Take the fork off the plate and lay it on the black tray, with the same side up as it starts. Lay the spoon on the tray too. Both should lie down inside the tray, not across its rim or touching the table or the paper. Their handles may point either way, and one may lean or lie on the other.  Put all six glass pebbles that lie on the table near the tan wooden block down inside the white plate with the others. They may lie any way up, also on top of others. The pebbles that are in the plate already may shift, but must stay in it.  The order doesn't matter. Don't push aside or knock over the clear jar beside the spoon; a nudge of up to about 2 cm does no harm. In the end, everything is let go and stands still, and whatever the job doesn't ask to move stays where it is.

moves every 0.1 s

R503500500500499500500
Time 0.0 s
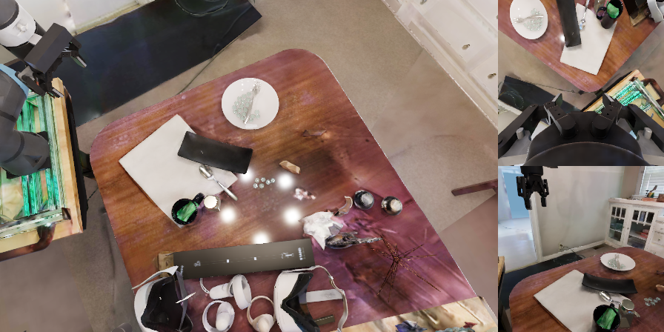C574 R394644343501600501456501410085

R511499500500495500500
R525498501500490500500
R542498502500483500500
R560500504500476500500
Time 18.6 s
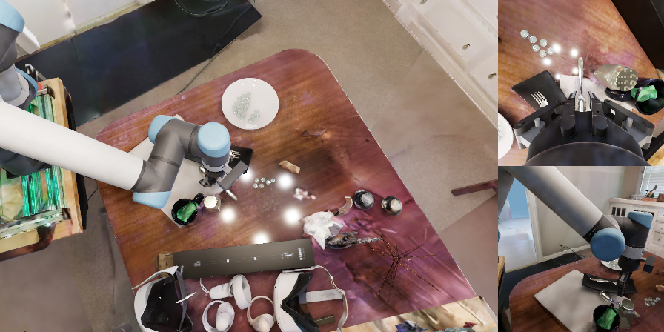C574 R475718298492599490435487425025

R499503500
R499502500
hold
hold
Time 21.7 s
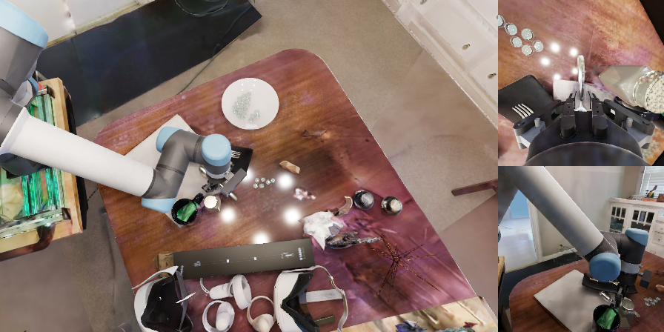C574 R475732297492599490435487425025

R500504500
R500504500
R500504500
R500503500
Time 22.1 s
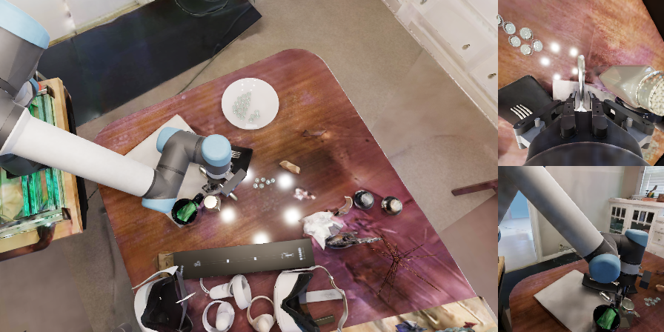C574 R475733297492599490435487425025

R500502500
hold
hold
hold
R500502500
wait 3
R499502500500500501475
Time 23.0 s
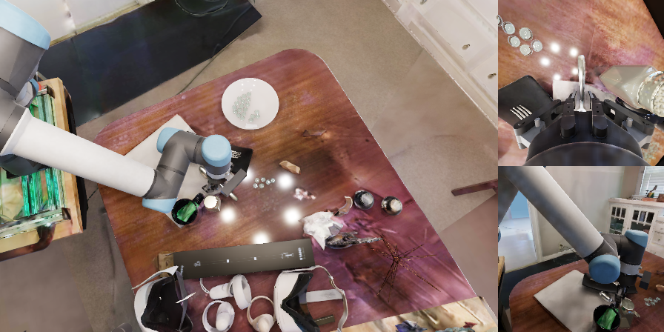C574 R475734297492599490435487425025

R499501500500500501475
R499501500500500501475
hold
R499499501500500501487
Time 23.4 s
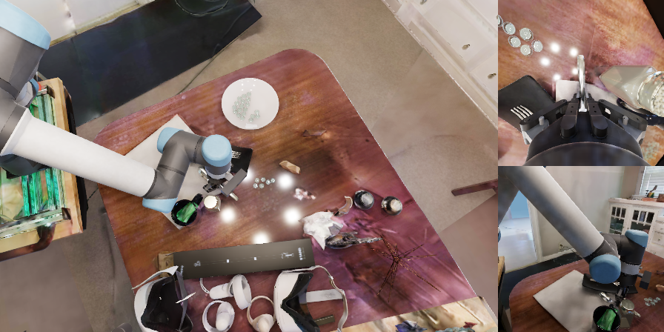C574 R475734297492599490435487425009

R499499501500500501491
R499499501500500500491
R500499501500500500491
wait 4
R500493501
R500487501
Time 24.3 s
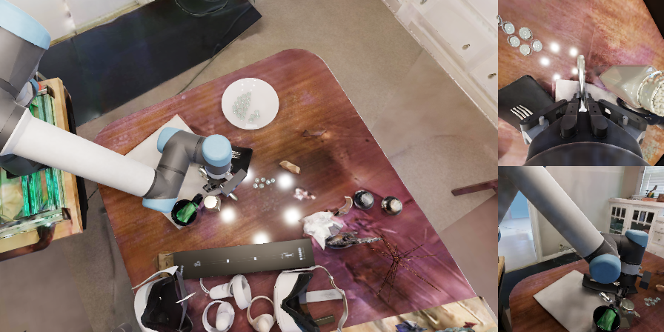C574 R475733297492599490435487426009

R500481501
R500476500
R501479500
R502477500
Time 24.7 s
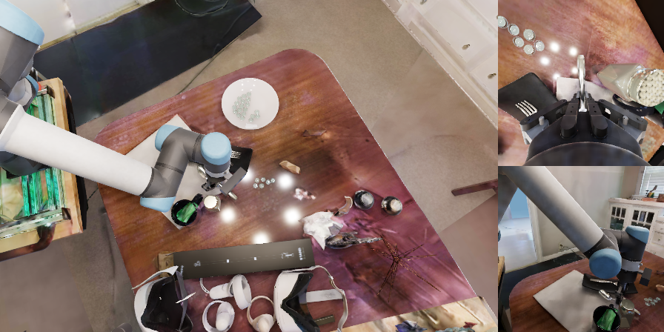C574 R475730297491599490435487425009

R502476500
R503474500
R503472499
R503476499
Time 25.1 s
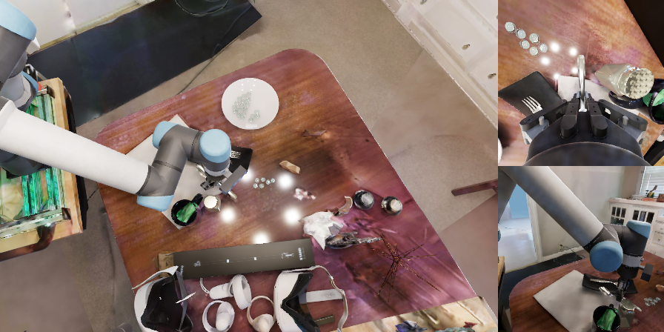C574 R475725297491599490435487425009

R502482499
R502487499
R502491499
R502493499
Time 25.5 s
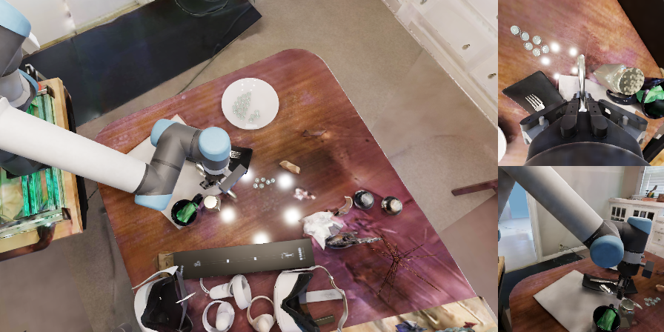C574 R475722297491599490435487425009

R503494499
R502495499
R502497499
R501498500
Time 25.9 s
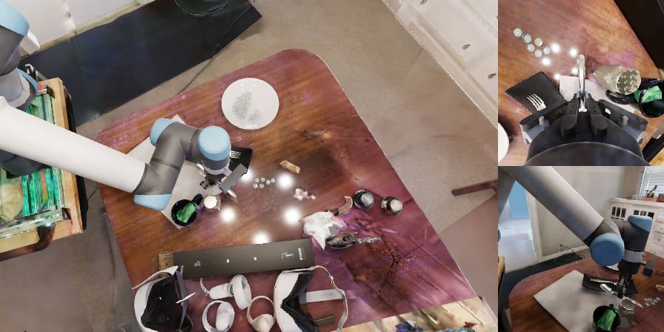C574 R475721297492599490435487425009

hold
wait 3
R499502507501496500491
R497503524504487499491
R493504547507475497491
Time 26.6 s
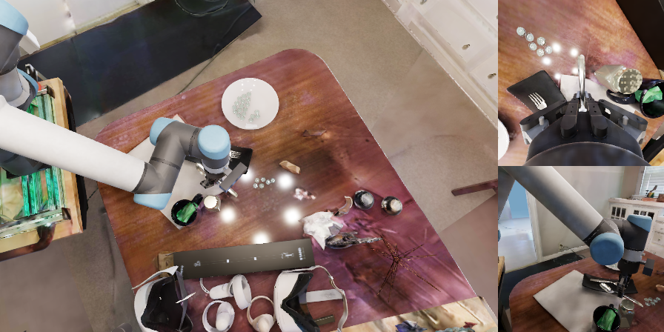C574 R475721299492599491437488423009

R489504566510465495491
R485503575511460494491
R486502567509464495491
R488501548506474496491
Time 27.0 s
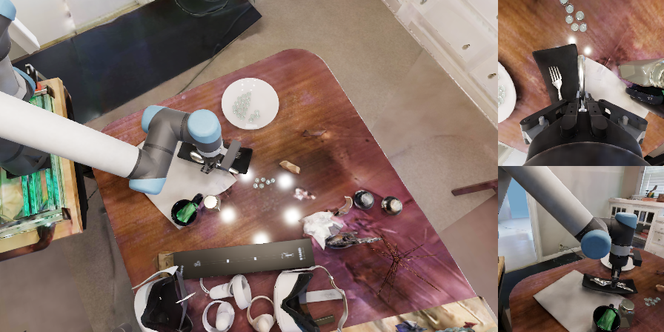C574 R473721314498600498462497407009

R492501530504484498491
R495501517502491499491
R497501509501496499491
R498501505
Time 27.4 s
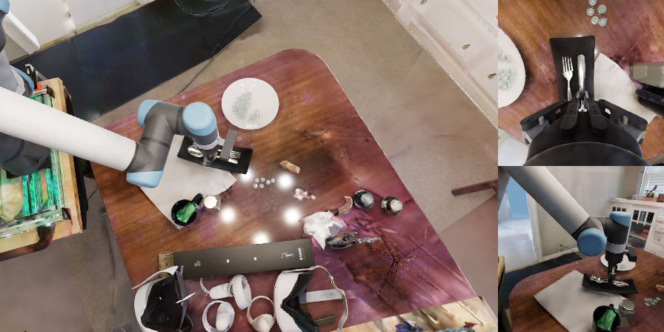C574 R471721320500600500472500404009

R499501503
hold
hold
hold
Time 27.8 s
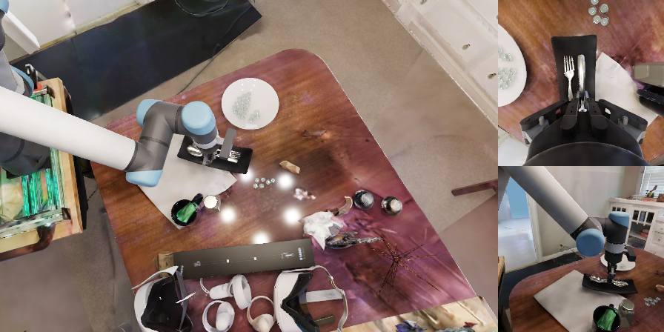C574 R471722321501600500472500404009

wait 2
R500505498500499500491
R500510498
R500515497500498500491
R500516497
R499518497
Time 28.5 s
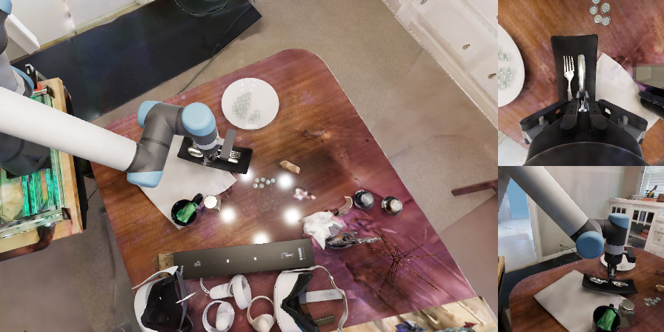C574 R471724320501600500474500404009

R499518498
R499516498
R499514499
R499513499
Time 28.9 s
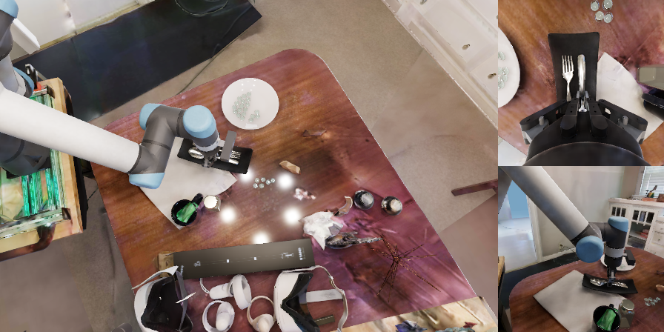C574 R471726320501600500474500403009

R499510499
R498508499
R498506499500499501516
R498505499500499501516
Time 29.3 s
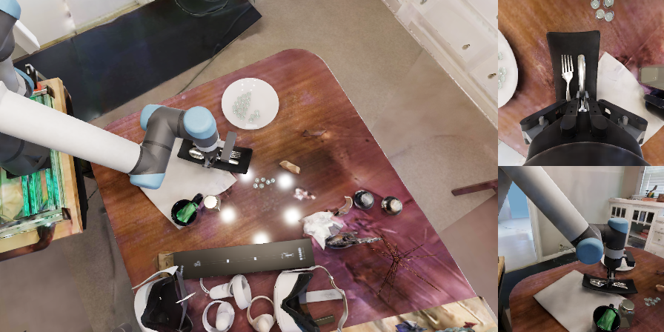C574 R471728320501600500474500403009

R499505499500499501516
R499505499500500501516
R499504499500500501509
R499503499
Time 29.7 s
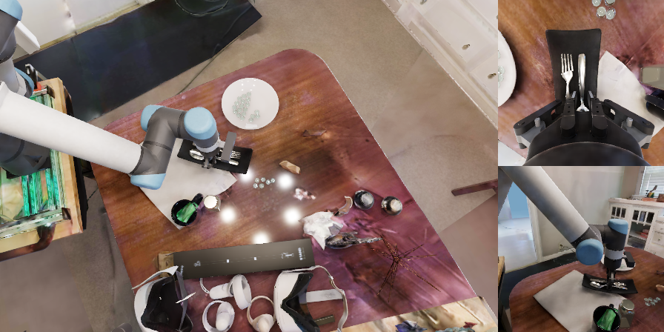C574 R471729320501600500475500403024

hold
hold
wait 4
R501494500
R500489500
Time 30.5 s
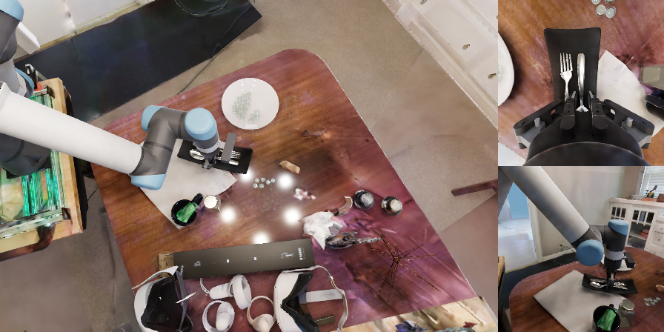C574 R471729320500600500475500403025

R500483500500500500505
R501478500500500500505
R501476500500500500505
R501480500500500499505
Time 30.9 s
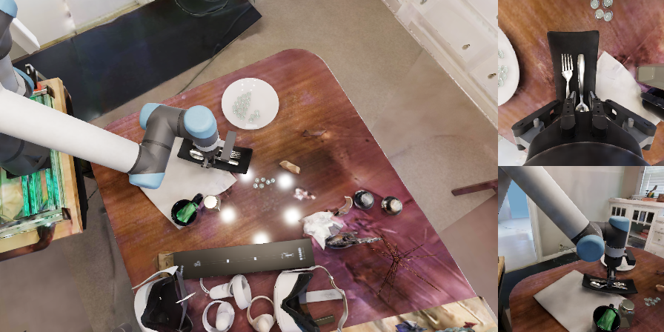C574 R471725320499600500475500403029

R501485500
R501490500
R501493500
R501496500
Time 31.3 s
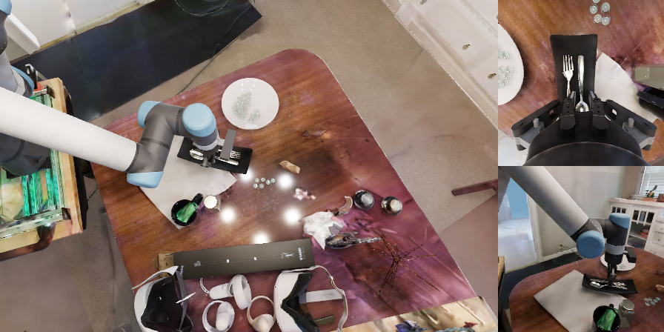C574 R471723320500600500475500403030

R500497500
hold
hold
hold
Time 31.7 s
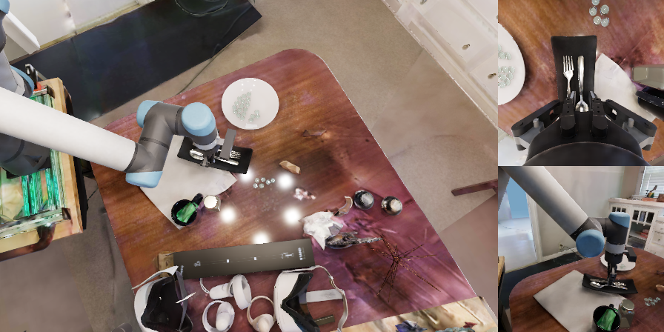C574 R471722320501600500475500403030

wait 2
R505501499500499500500
R516500495500496500500
R533500489500491500500
R552500482500485501500
R570501476500479501500
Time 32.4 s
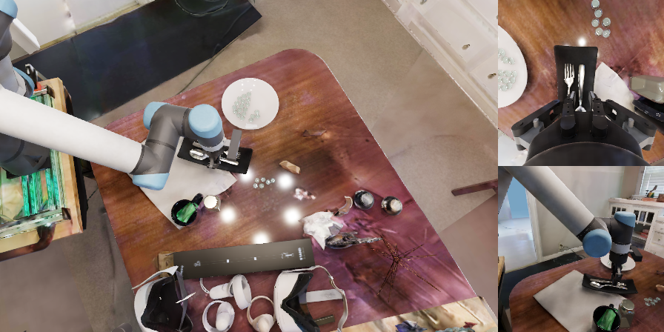C574 R478721318501600500481500402030

R583501471500474501500
R590502467500471501500
R592503464500469501500
R588504464500469501500
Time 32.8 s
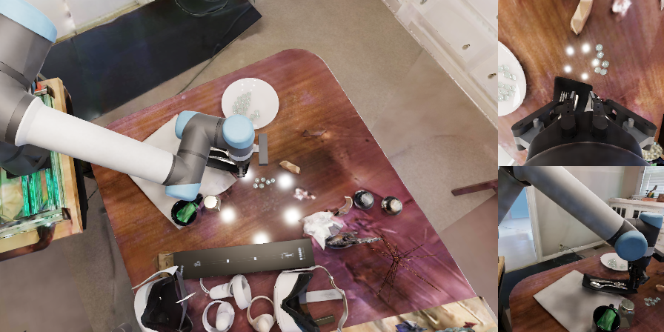C574 R499721310501600500504500400030

R580505466500470501500
R569505469500472501500
R555506474500476501500
R540506481500482500500
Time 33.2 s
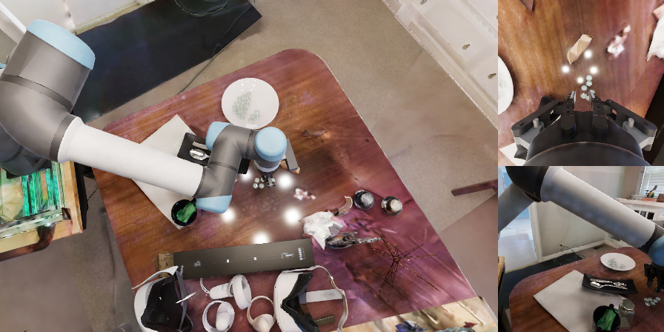C574 R516721302500600500527500404030

R525506488500488500500
R514505493500493500500
R507505496500497501500
R503505498
